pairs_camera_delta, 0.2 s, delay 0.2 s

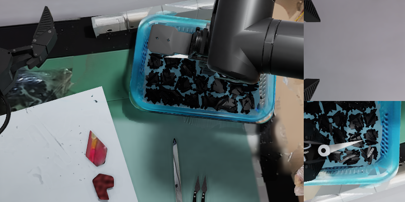R 127 -102 968, 5 -2 100, 19 -98 -3, 33. L -226 -175 758, 19 -86 46, 98 20 -3, 108. Camera 974, 0 -23 -97

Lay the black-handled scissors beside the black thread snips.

R: position x=-18 y=+0 z=-15 rotation rx=+16.8 ry=+1.9 rz=-0.8 grip=-33
